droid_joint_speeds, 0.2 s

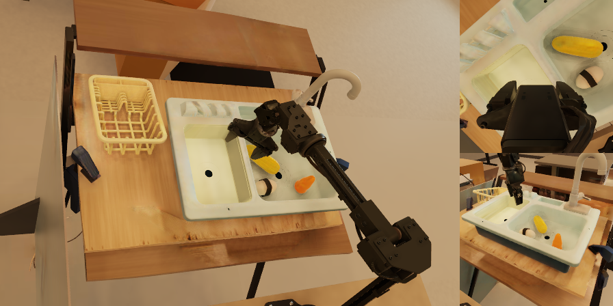R joints 16 13 0 -3 70 49, 357 92 99, 14 -1 -99, -54 -84 -7, 55. Camera -12 501 780, 41 -44 -80, -18 -90 40

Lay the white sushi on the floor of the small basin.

[-0.35, -0.07, 0.17, 0.22, 0.20, -0.04, 0.00]
